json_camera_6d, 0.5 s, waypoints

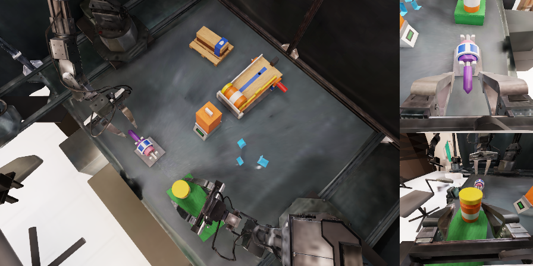R -54 169 696, -87 -40 29, 48 -83 28, 65. L -220 -10 748, 57 69 44, -69 69 -20, 36. Camera 793, -1 -29 -96
{"right": {"position": [-0.054, 0.169, 0.696], "rotation": [-0.128, -0.386, -0.914, 0.482, -0.829, 0.283], "gripper": 0.065}, "left": {"position": [-0.220, -0.010, 0.748], "rotation": [0.443, 0.195, -0.875, -0.693, 0.694, -0.197], "gripper": 0.036}}

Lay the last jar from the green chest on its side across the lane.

{"right": {"position": [-0.054, 0.166, 0.697], "rotation": [-0.134, -0.379, -0.916, 0.487, -0.830, 0.272], "gripper": 0.066}, "left": {"position": [-0.220, -0.010, 0.748], "rotation": [0.443, 0.194, -0.875, -0.693, 0.694, -0.197], "gripper": 0.036}}
